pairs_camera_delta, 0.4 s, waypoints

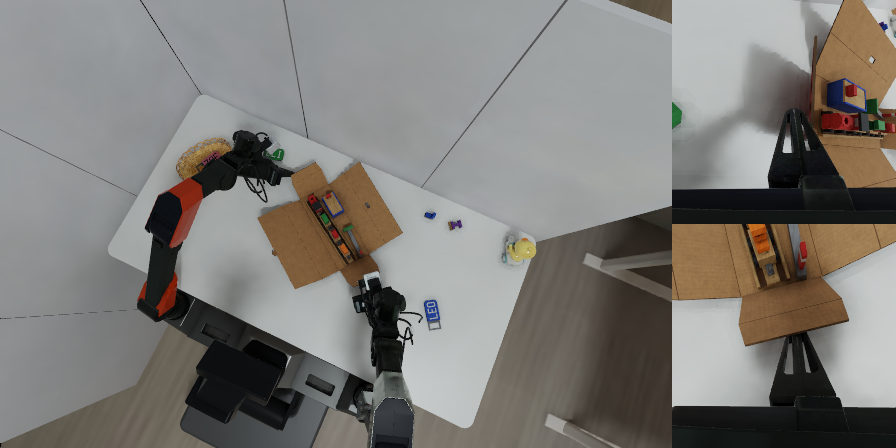R 90 166 1037, -18 -51 84, 97 -25 6, 0. L -132 -153 1109, 82 5 57, 46 53 -71, 0. Camera 1103, 0 -20 -98

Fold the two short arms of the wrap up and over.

R: position x=-19 y=-35 z=-21 rotation rx=+0.9 ry=+0.2 rz=-0.6 | L: position x=+17 y=+23 z=-32 rotation rx=+0.5 ry=-0.1 rz=-0.1
